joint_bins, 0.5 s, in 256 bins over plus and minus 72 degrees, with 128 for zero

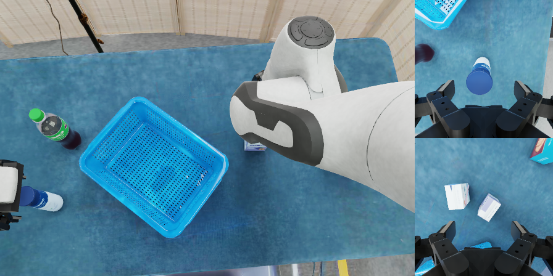R joints 4 23 2 -126 -1 149 21, 555 -184 230, 1 1 -100, -86 -52 -1, 80. L joints 7 7 15 -156 -7 163 72, 367 406 218, 1 0 -100, -100 -1 -1, 85. Camera 263 -25 974, 29 -1 -96, -3 -100 0

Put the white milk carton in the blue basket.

129 151 128 149 127 130 127 240 129 128 127 128 128 128 128 255
